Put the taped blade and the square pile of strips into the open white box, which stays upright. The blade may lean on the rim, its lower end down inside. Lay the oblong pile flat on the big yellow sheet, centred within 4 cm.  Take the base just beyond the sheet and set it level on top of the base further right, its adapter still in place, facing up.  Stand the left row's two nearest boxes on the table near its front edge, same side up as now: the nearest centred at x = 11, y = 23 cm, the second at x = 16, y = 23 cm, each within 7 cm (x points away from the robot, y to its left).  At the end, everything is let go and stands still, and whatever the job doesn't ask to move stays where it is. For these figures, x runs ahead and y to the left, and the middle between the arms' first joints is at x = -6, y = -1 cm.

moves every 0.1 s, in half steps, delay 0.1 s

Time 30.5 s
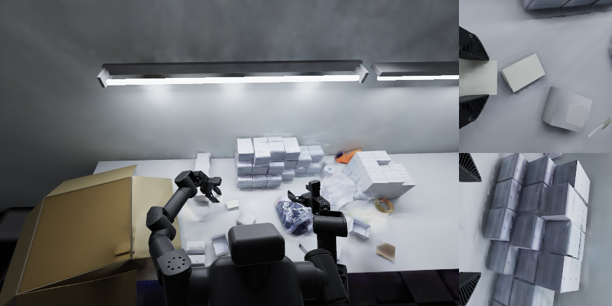C550 R595755401476554580596500529108e601751279 L484795402549586489477500403047e427721328

L503498457494490501490
L504498439492488501490
L507500430492486501490
L508500426492484501490
L508498424492486501490
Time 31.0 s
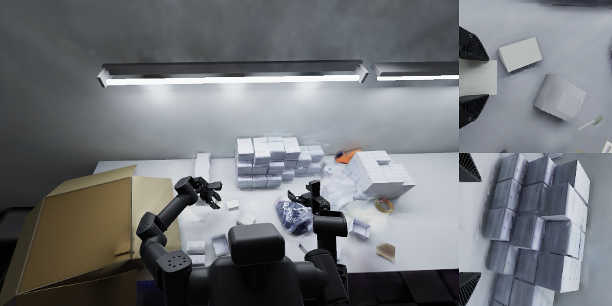C550 R595755401476554580596500529108e601751279 L485795388549587490490494401047e418723319

L508498424492486501490
L508498426490484500490
L508500424490484500490
L506500426492484499490e479516449
L506498424492486499490e481516448
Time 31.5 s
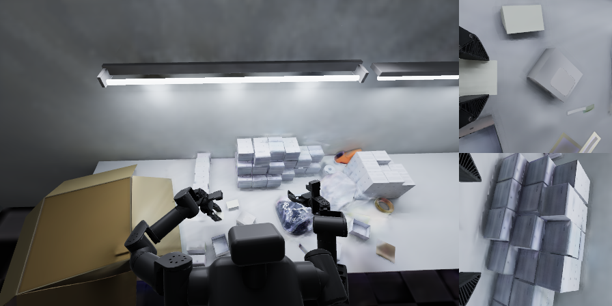C550 R595755401476554580596500529108e601751279 L487794370550586490505486401047e410725308

L506498424492484499490
L506498426489484498490
L506498424489486498490
L506498426491484497490
L506500428491484497490
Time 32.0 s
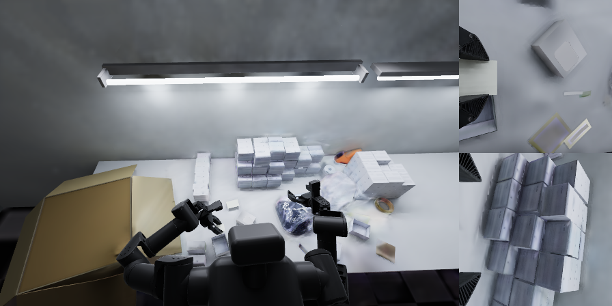C550 R595755401476554580596500529108e601751279 L488793351553584491519477405047e405728295

L504502428491484497490
L504506439493488497490
L503512445494490499490
L502524461494492499490
L503528471496496499490
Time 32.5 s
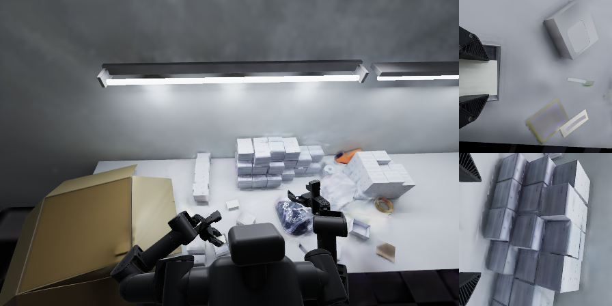C550 R595755401476554580596500529108e601751279 L489796338555583492529472409047e404730284

L502520486
L503518493
L502520498
L501520496
L502516498
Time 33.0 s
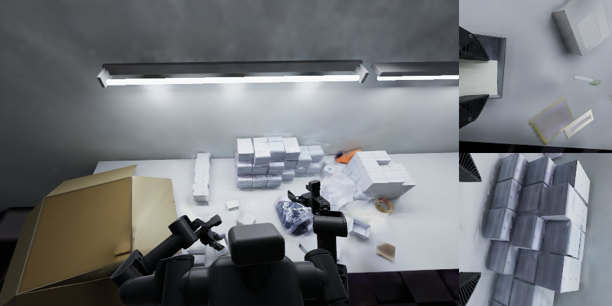C550 R595755401476554580596500529108e601751279 L489801336555583492530471409047e404731281

L502514498
L502508498
L502508498
L502510500
L502512498
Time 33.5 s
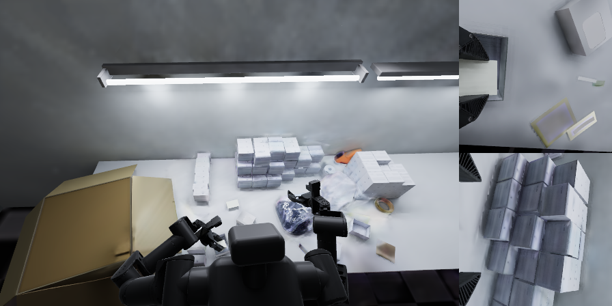C550 R595755401476554580596500529108e601751279 L489803335555583492530471409047e405732281

L500510498
L500506498500498500514
L500502500500498500507
L502500500500500500505
hold
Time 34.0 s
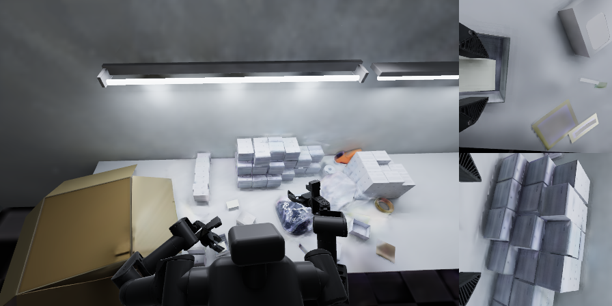C550 R595755401476554580596500529108e601751278 L489805335555583492531471409054e405732280

hold
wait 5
R501504492498498500500 L500490500
R503510483496498499500 L500480500
R510522462493496497492 L497458507
R509528446491494495492 L493442509
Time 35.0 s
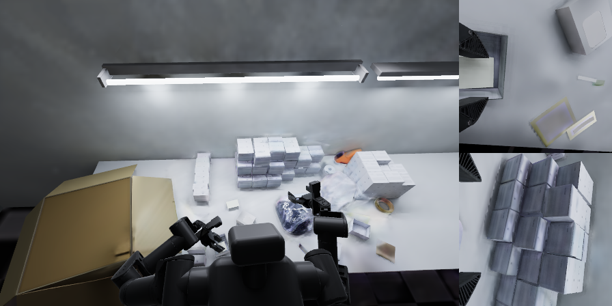C550 R595757397474556578595500532107e603750275 L489800335555583491530470409054e404731281

R514534437487494494487 L481444521506496499505
R511536435487492496491 L472454527508492501505
R513536435487492494489 L455472534511488502512
R515538435487492494492 L446480541512488502510
R513536435489492494489 L440486540513486504516
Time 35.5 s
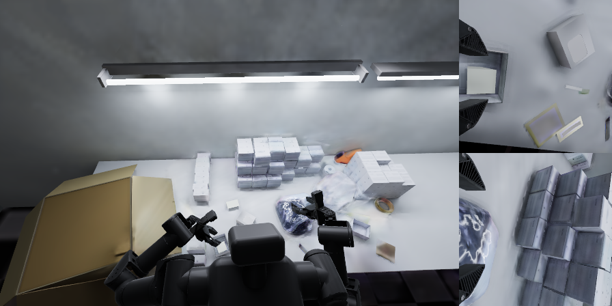C550 R598766382471566570592500538090e608746262 L482790342555583501536477410064e401727278

R513538433489494494492 L440488542513484504511
R513536433487494494489 L442488540512486502516
R513536433487492494492 L440488540512486502511
R513536435489492494489 L438488541513484504516
R513538433487492494492 L440488542513484504512
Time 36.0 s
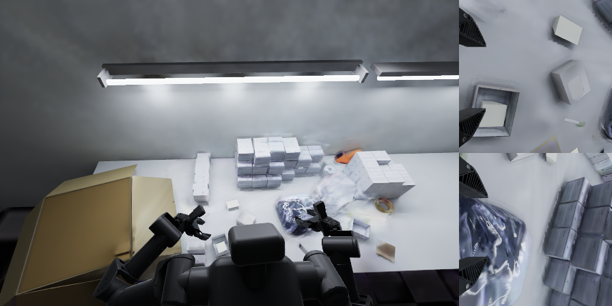C550 R601775365470574561590500544076e611739248 L467786353552583519549489413085e398723271

R513536433487492492489e515460447 L440486542512484502516
R513536433488492492492 L438486543512484502511
R513536433489492494489 L445490538511486502514
R513538431487494494492 L453492532509486503509
R515540431487494492489 L471494521507492503507
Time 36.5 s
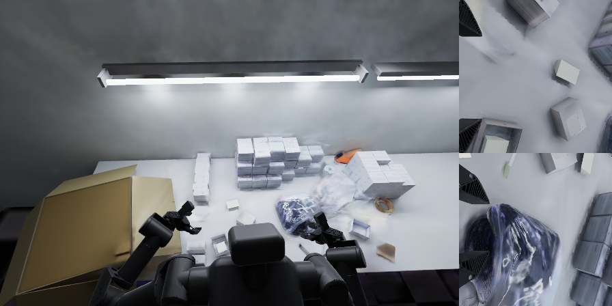C550 R604784349471581551586499551061e613730235 L453783363547582533560499420105e398722266

R513540431487492492492 L486496511
R513540433487492494489 L494500503
R513542435487494492493 L496500501
R513548445484492490492
R505550459485492492495
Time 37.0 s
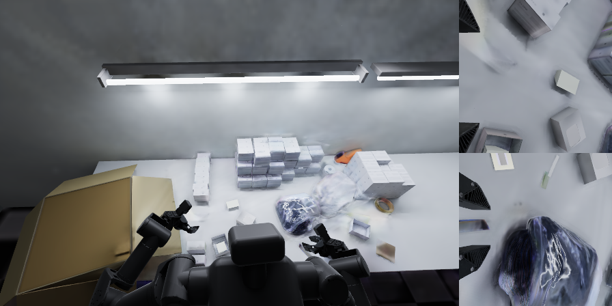C550 R606794334474588540582499557047e614722228 L451783365546582535560500420108e398722265

R504536475489494496500
R500532486491494495500
R501532494493494493500
R499528496493496495500
R502522498493498497500
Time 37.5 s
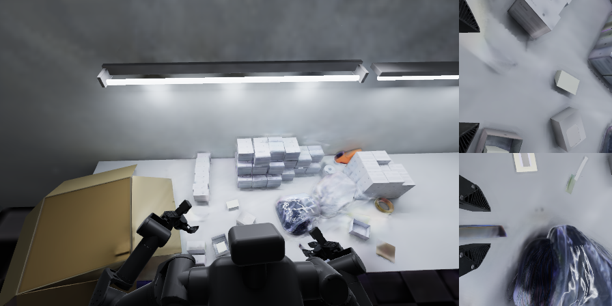C550 R607802331476592531579500561045e618720230 L451783365546582535560500420108e398722265

R502518500495498497500
R502516500
R500512498498498498500
R502510500498498498500
R502512500497498496500
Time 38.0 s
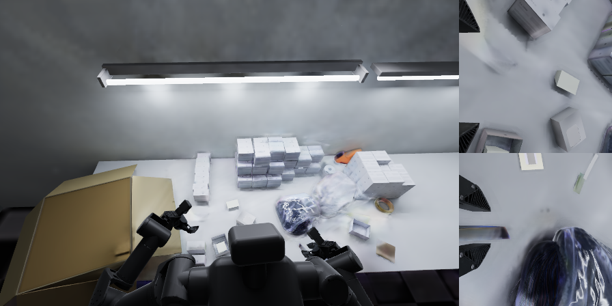C550 R607805331477593529578500562045e620721233 L451783365546582535560500420108e398722265

R502514500495498497500
R500510500
R500504500
hold
hold
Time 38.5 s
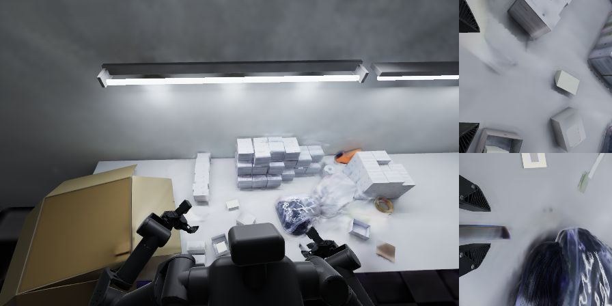C550 R607807331479594527578500563045e621722235 L451783365546582535560500420108e398722265

hold
R500508502
R499512504
R499514506
R499514508
R499512506
R497512507
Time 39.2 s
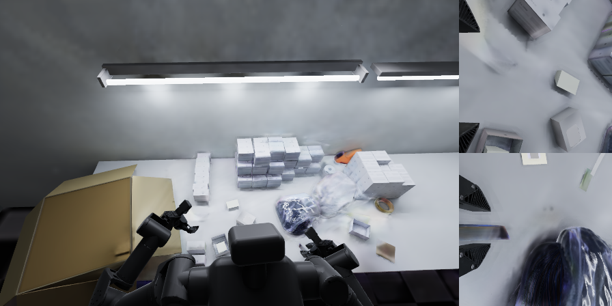C550 R607810332479594526578500563045e621723236 L451783365546582535560500420108e398722265

R497512507
R499512506
R501512506
R499512506
R499510504
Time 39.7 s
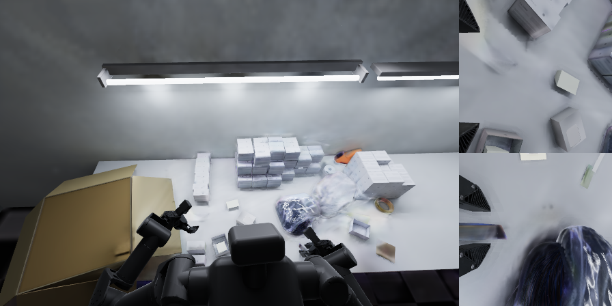C550 R606813333479594526578500563045e621724237 L451783365546582535560500420108e398722265

R500508502
R502508502
R502508502
R500500500
R500500500
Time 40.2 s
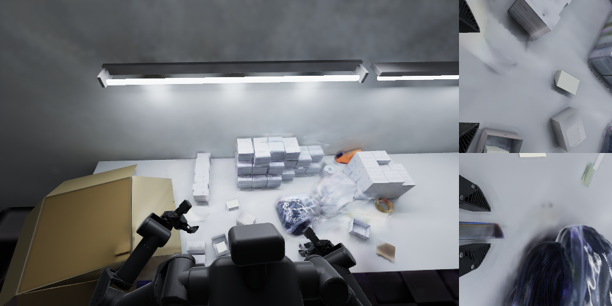C550 R606814333478594527578500563045e621725238 L451783365546582535560500420108e398722265

hold
hold
R500500500500500500465
R500498500500500500465
R500500500500500500463
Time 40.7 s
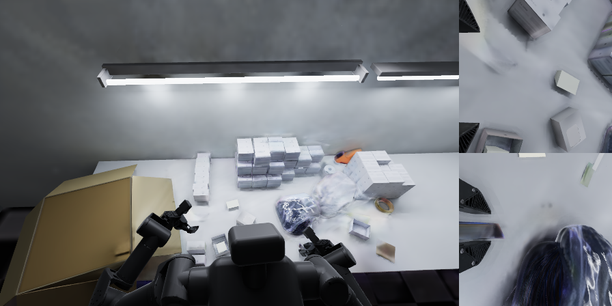C550 R606813334478594527578500563023e621725238 L451783365546582535560500420108e398722265

R502502498500500500478
R502502498500500500478
R502502498500500500478
R502502498
R502494498
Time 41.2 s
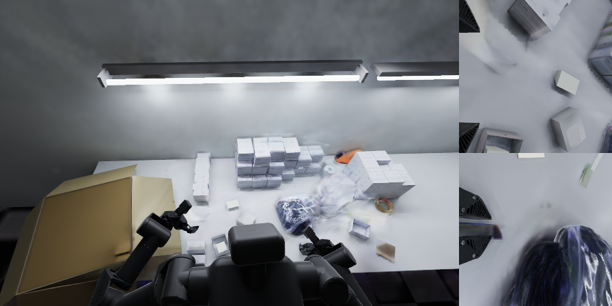C550 R606813334478594527577500563023e621724238 L451783365546582535560500420108e398722265

R502484498
R500456498
R498434502
R501434504
R501440504
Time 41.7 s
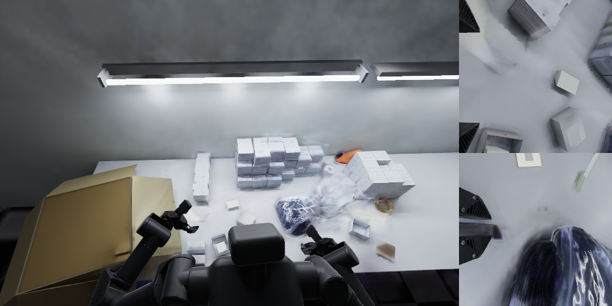C550 R606804333478594526578500563023e622722237 L451783365546582535560500420108e398722265

R499460504
R499478504
R496490501
R498494500
R498496502
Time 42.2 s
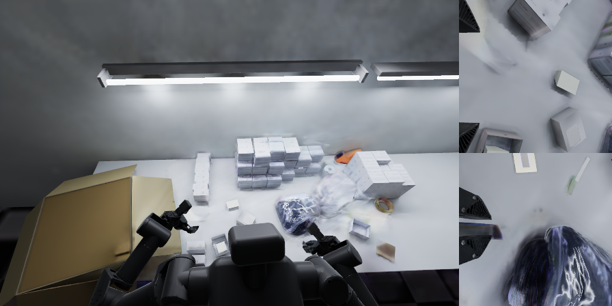C550 R606799333478594527578500563023e623721237 L451783365546582535560500420108e398722265

R498496502
R496496503
R496496503
R498496502
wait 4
R490500500500498500490
R480498501502496502490
R456498503505488503490
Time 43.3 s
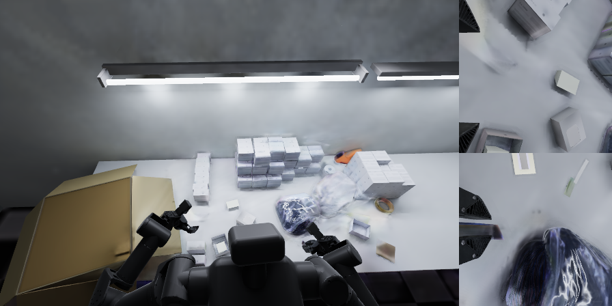C550 R604798334477593527577500564023e624721237 L451783365546582535560500420108e398722265

R440496502505484503490
R429496498505482505490
R427496500505482507490
R427498500503482508490
R425496502505480507490
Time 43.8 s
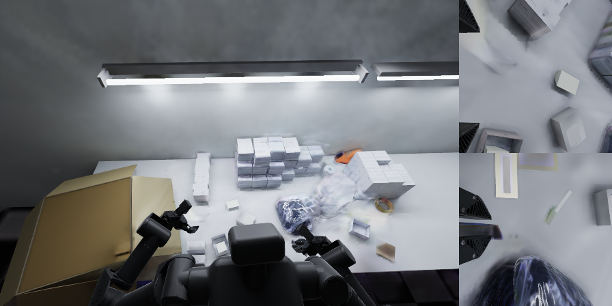C550 R587797334468591527566500575023e624721238 L451783365546582535560500420108e398722265

R426494504507480507490
R425496502505482505490
R425494502505480507490
R424494505505480507490
R428496504503482508490
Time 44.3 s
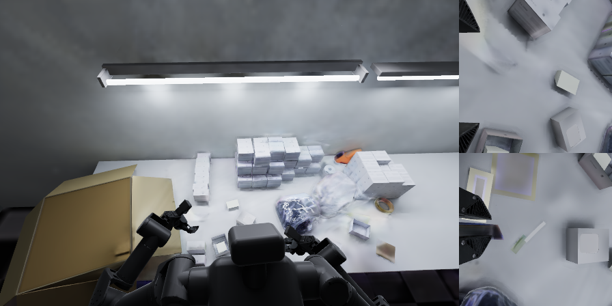C550 R568795335459587525552500586023e627723244 L451783365546582535560500420108e398722265

R426494504503480508490
R426494504505480507490
R426494504505480507490
R426494504503482508490
R430496506503482508490
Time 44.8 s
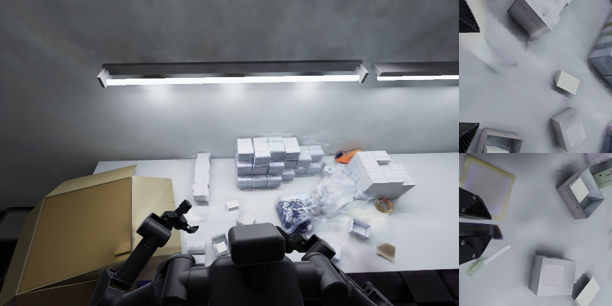C550 R549793336448583520536500593023e628728254 L451783365546582535560500420108e398722265

R430498506503480508490
R430500506501480508490
R430498506501482508490
R428496506503482508490
R426496506501482508490
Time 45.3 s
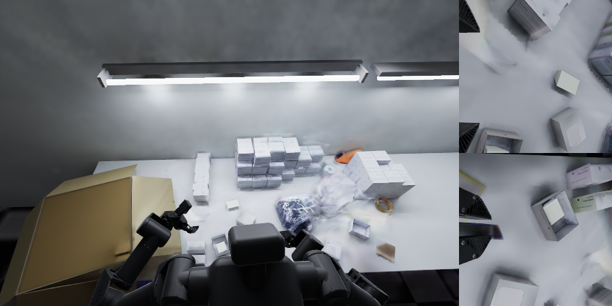C550 R531792336439579512520500598023e625735266 L451783365546582535560500420108e398722265

R426498506501482508490
R428496508502482510490
R428496504502480510490
R428498506501482508490
R426498506499482508490
